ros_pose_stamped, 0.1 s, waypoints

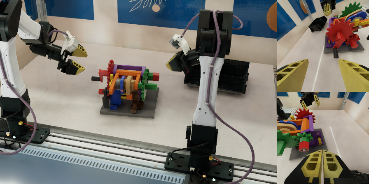R 368 -130 144, 10 88 -47, 99 -10 4, 0. L 323 197 134, 33 -85 -40, -93 -22 -30, 70. Camera -816 -344 756, 82 23 -52, 27 -96 0
right_pose: {position: {x: 0.3684, y: -0.1301, z: 0.1441}, orientation: {x: -0.628, y: -0.583, z: -0.393, w: 0.333}}
right_gripper: {position: 0.0000}
left_pose: {position: {x: 0.3233, y: 0.1967, z: 0.1341}, orientation: {x: 0.601, y: -0.581, z: 0.498, w: 0.229}}
left_gripper: {position: 0.0698}

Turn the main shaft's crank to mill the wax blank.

right_pose: {position: {x: 0.3496, y: -0.1803, z: 0.1724}, orientation: {x: -0.705, y: -0.540, z: -0.362, w: 0.284}}
left_pose: {position: {x: 0.3194, y: 0.2152, z: 0.1567}, orientation: {x: 0.676, y: -0.540, z: 0.451, w: 0.222}}
left_gripper: {position: 0.0694}
